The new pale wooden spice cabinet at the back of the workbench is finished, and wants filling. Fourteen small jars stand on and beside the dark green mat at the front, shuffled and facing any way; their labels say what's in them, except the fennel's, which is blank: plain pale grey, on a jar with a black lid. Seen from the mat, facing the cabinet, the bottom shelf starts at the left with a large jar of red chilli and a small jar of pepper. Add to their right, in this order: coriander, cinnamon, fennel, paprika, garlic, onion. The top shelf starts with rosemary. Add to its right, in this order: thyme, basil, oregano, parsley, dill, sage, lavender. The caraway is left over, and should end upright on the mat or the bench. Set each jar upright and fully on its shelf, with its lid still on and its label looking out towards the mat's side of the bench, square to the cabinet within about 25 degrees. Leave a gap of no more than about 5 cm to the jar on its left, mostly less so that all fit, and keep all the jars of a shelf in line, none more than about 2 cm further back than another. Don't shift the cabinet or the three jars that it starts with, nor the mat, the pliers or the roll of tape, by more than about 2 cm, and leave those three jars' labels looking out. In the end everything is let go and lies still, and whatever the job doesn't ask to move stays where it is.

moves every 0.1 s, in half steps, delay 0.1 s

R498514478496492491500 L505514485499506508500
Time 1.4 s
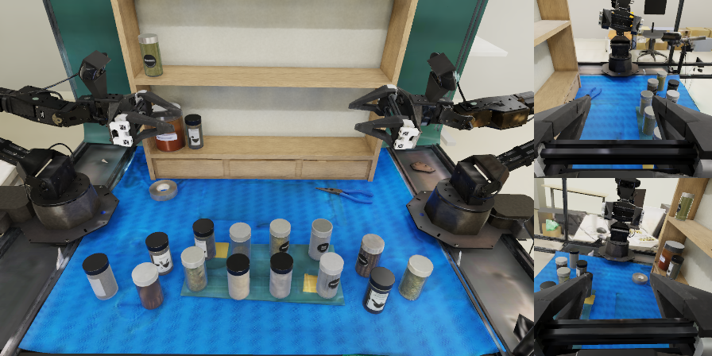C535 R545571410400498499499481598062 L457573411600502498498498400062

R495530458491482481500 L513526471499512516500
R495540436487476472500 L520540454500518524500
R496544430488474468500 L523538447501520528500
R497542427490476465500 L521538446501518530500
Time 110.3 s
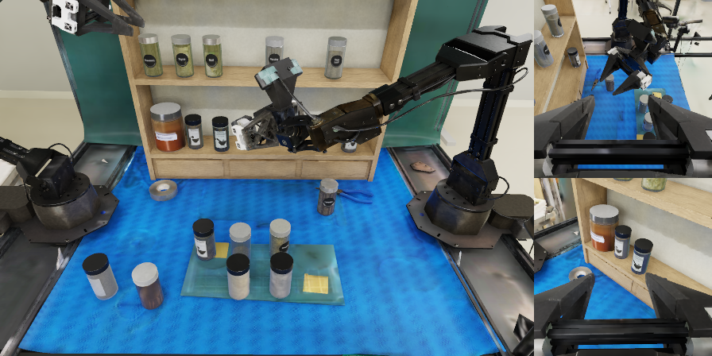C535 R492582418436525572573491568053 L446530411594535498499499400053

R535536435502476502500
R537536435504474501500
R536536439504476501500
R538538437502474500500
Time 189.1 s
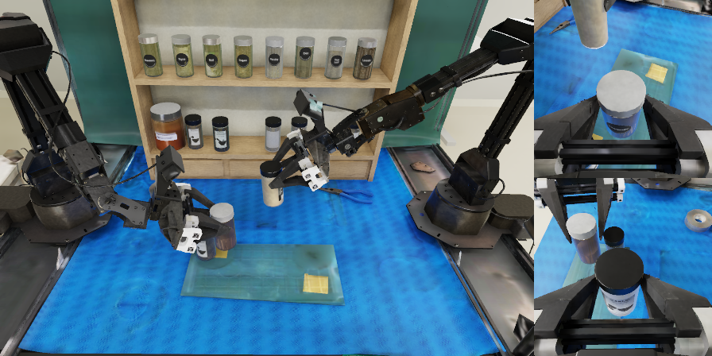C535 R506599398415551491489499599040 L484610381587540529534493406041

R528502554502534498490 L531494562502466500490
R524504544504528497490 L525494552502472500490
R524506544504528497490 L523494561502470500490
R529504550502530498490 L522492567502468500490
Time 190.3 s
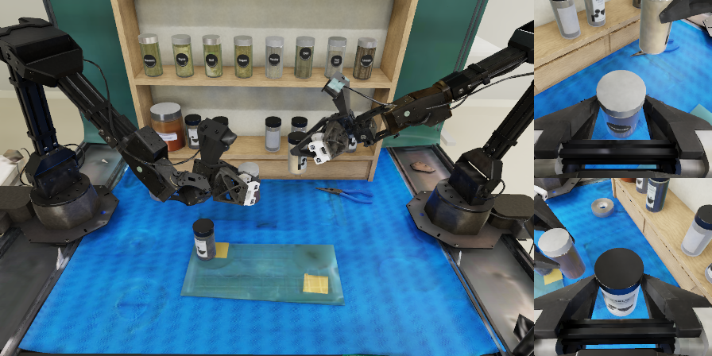C535 R520597424422550538544501590040 L494606412559539571578496438041

R531520547507532495490 L502494569500466502490
R523518537507524495490 L502494555502474502490
R525520536505526495490 L500494559502472502490
R530522543506534497490 L499494563500468502490
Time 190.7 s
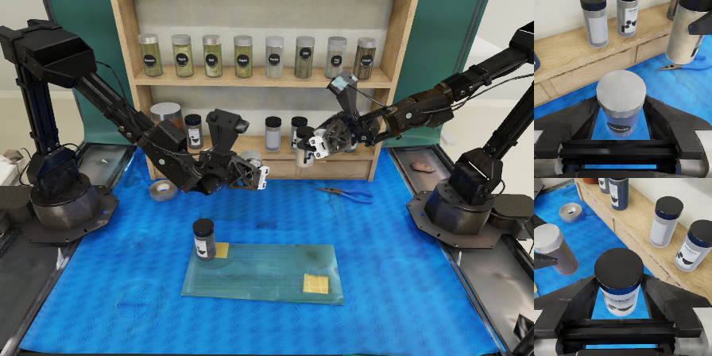C535 R525598431430549551559501581040 L494606421545540580588497452041

R537524550507542495490 L497492574500460502490
R539528548507542493490 L492492579501458504490
R538526540507542493490 L492492570498458502490
R537526536507542495490 L493490562498460502490
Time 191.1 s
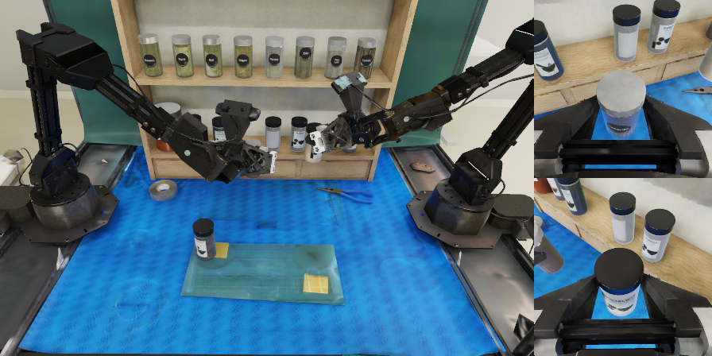C535 R533600440446549569579501561040 L494605434524541588597498475041

R532520531508542497490 L494490556498460500490
R529514527508540497490 L493488552498458500490
R527512524508542497490 L494490548498458500490
R522510522508542497490 L494488546496460501490
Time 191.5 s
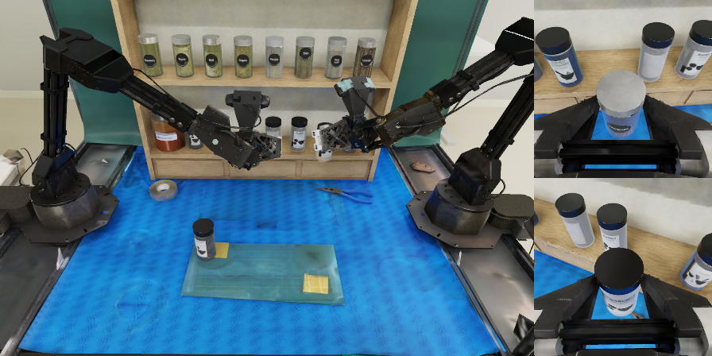C535 R540602445467547582593500537040 L493603444500542591600499500041

R520514533508540497490 L492492548496468499490
R518514546510542498490 L491494554498476498490
R508514566508530497490 L489500565500486498490
R498512571508516497490 L487502567500492500490
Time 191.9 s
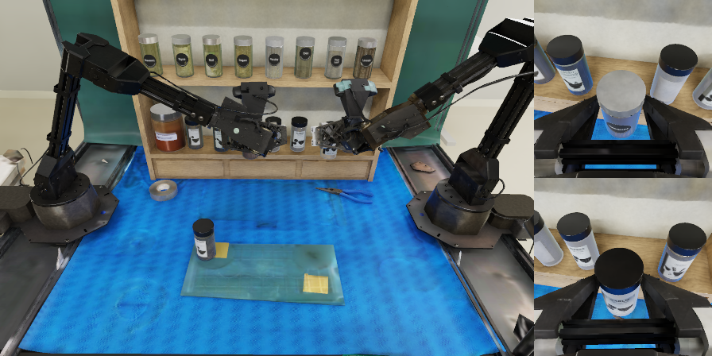C535 R545604452488546588599501513040 L491603453485544588599499517041

R491510565506506497490 L490500559
R487508553505500495490 L493500550
R485508543505498495490 L491502540
R484506537505496495490 L491500532
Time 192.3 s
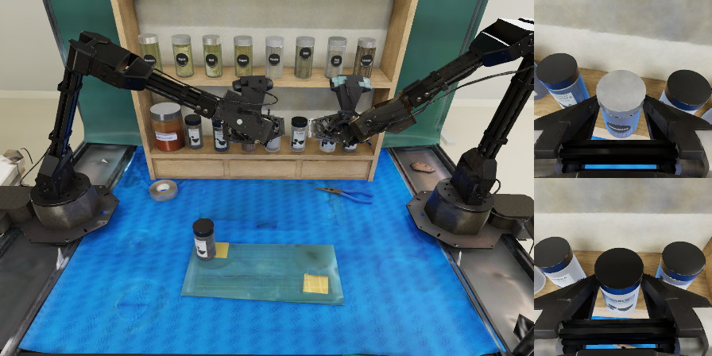C535 R545605462491545589600502509040 L490604462484545588598499519041

R484506525505496495490 L494498523
R487508521505496493490 L493500519
R487510517505496493490 L495502515
R487512519505496493490 L493504516
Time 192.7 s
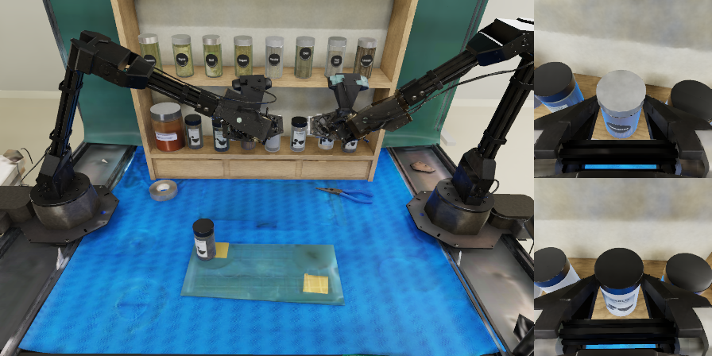C535 R544606465491545589600502510040 L490605465484545588598499519041

R488512514505498495490 L494504513
R488516510505498495490 L495506509
R489518506505498495490 L497510507
R489516504503496495490 L496510503
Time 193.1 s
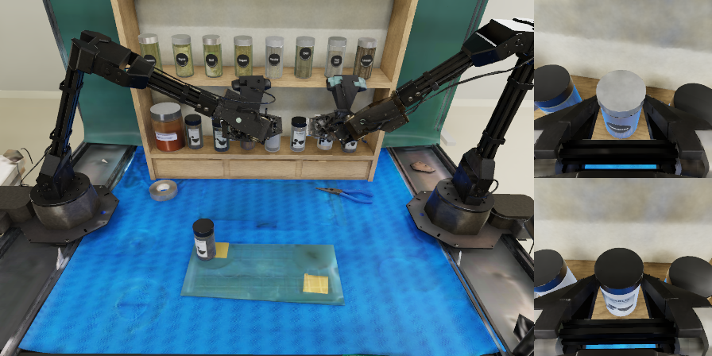C535 R544608467491545589600501509040 L489607466484545588598499518041

R491512504503496495490 L496506503
R492510503503496493490 L496500503
R494510503505498493490 L496500503
R494510503505498493490 L498498502
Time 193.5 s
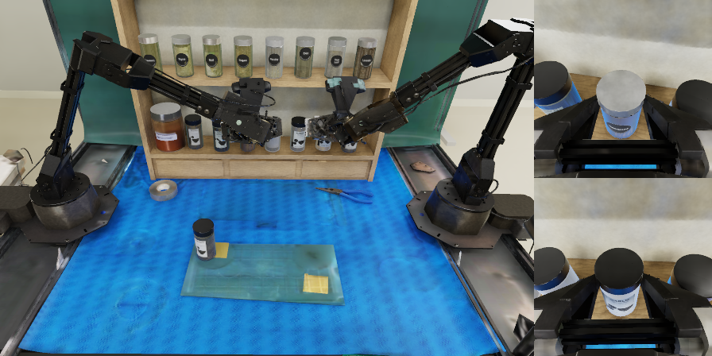C535 R544608467490545589599502510040 L489607466484545588598499518041

R496508503505498493490 L496498503
R496504503
hold
hold
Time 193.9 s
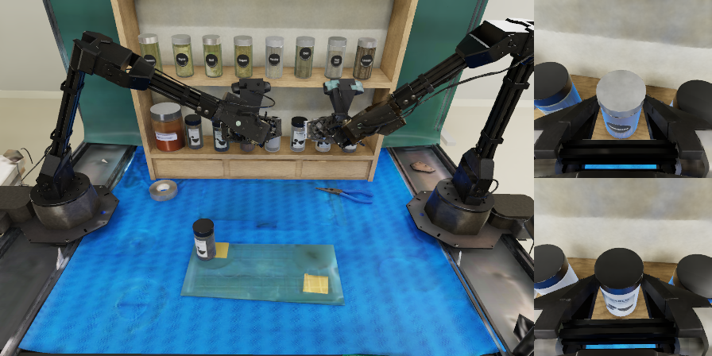C535 R543609467491544590599499511040 L489607467484544589598499518041

hold
hold
hold
R498498500500500500514 L498500500498500498514
R498498500500500500514 L498500500500500500513
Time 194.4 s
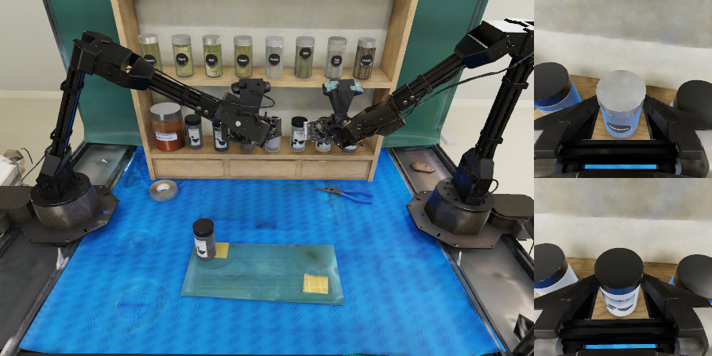C535 R543609467491543590599499511043 L489608467484544588598499518044

R500500500500500500510 L500496500500500498509
L502496500
L502496500
L502496500
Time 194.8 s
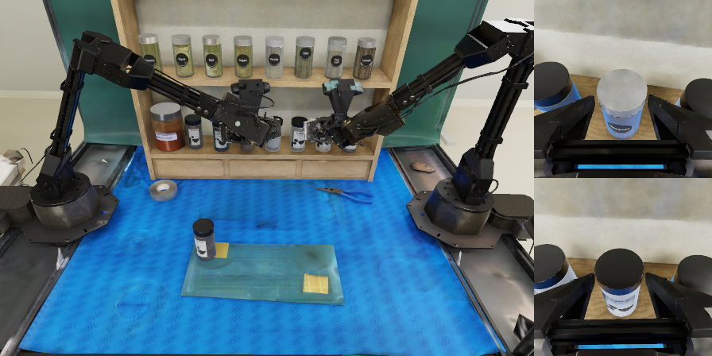C535 R543609468491543590599499511053 L489608467484544588598499518053

L502496500
R500496476 L508494474
R501492451 L512490451
R505488426 L520484427
R507484415 L525482410
R511484423 L524484417
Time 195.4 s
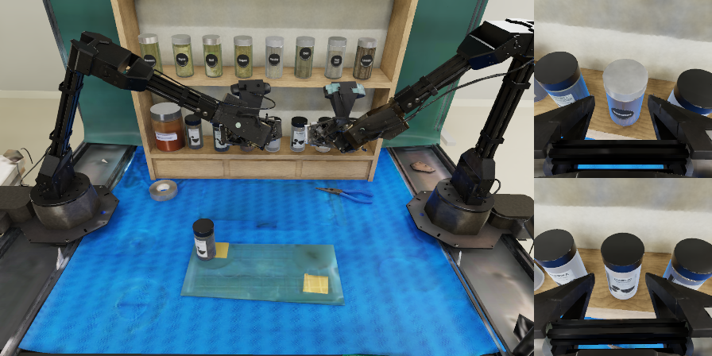C535 R543607457491543590599499511053 L490606458483544588598499519053

R515488434 L520488427
R515492447 L516492440
R512492455 L514498451
R510494464 L513502459
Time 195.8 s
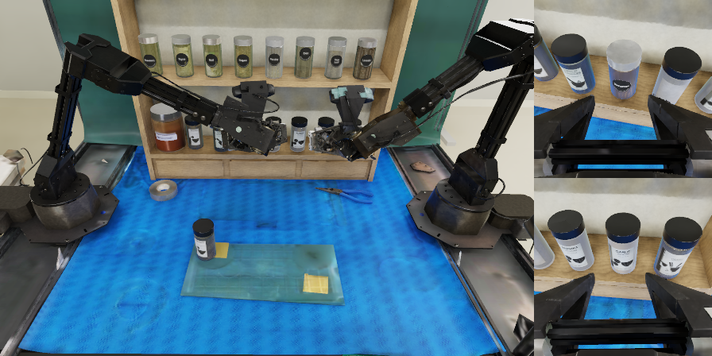C535 R545606448491543590599498511053 L492602448484545588598498519053

R508494474 L511506468
R506496479 L509508472
R505496481 L510508474
R502494479 L510510474
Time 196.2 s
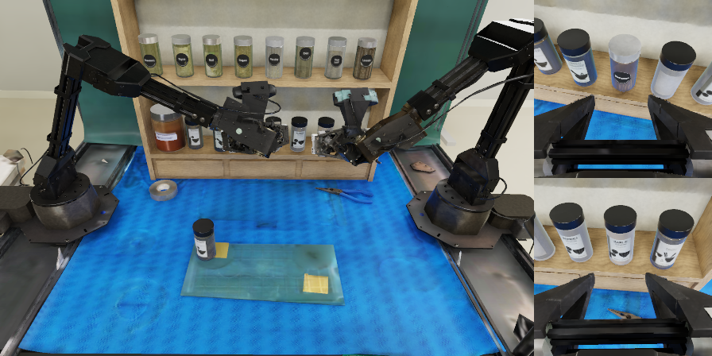C535 R546605444491543590599497511053 L492601445484545588598497519053

R502492479 L511510472
R502492479 L511510472
R503494481 L510510474
R502496487 L509510480
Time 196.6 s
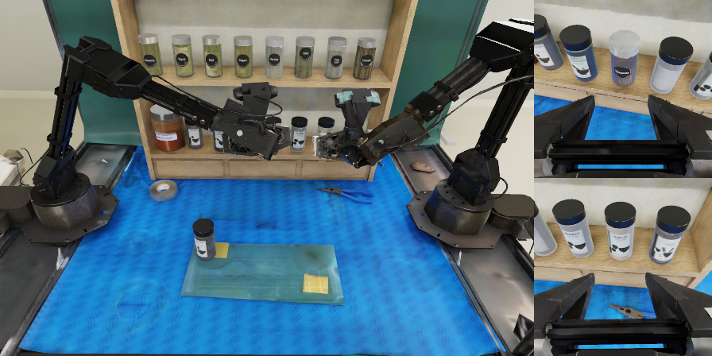C535 R546605441491543590599497511053 L493601442484545588598497519053

R501496492 L508510486
R499496496 L506512489
R501496496 L508512488
R501498496 L508512488
R499498496 L506512489
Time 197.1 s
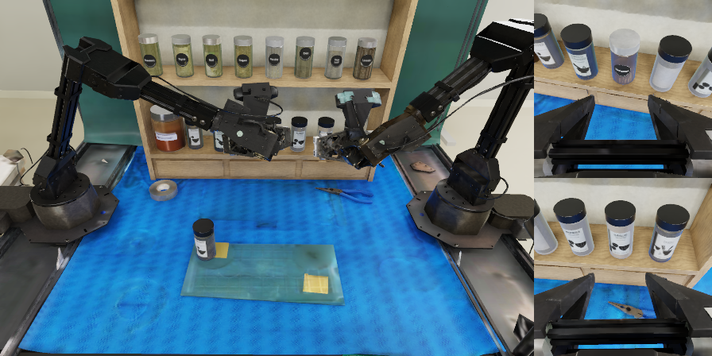C535 R546604440491543590599498511053 L493601441484545588598498519053

L505508491
L503506495
L502504498
hold
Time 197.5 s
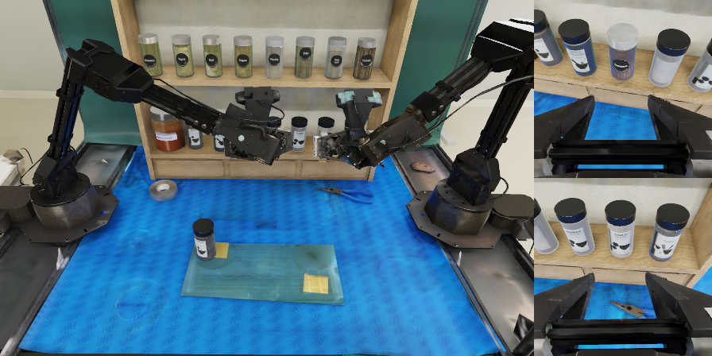C535 R546604440491543590599498511053 L494602440484544588598499518053

hold
hold
hold
hold
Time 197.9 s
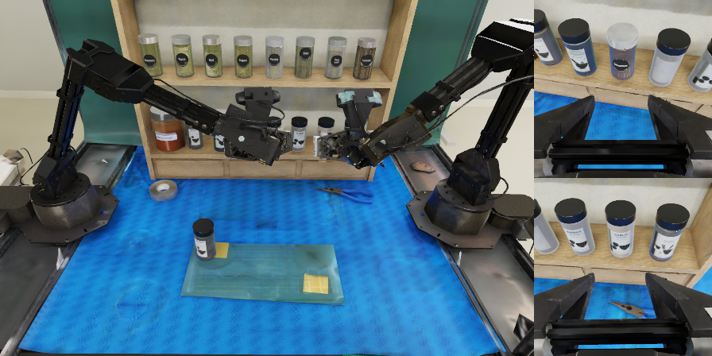C535 R546604440491543590599499511053 L494602440484544588598499518053

hold
hold
hold
hold
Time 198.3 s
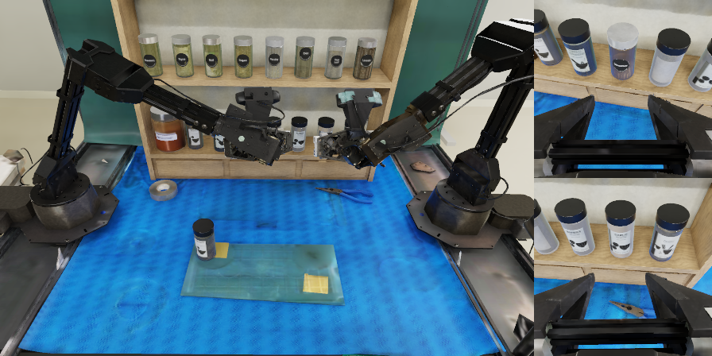C535 R546604440491543590599499511053 L494602440484544588598499518053

hold
hold
hold
hold
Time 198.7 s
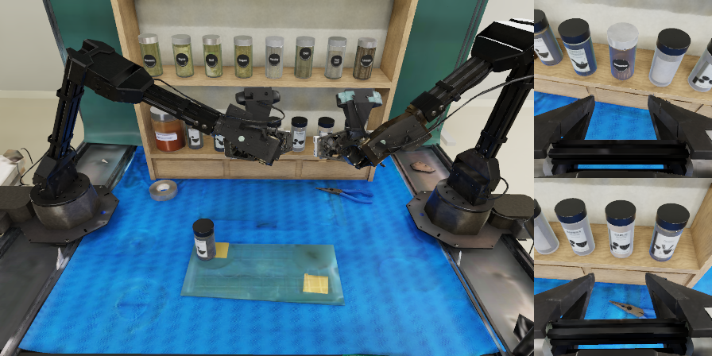C535 R546604440491543590599499511053 L494602440484544588598499518053

done
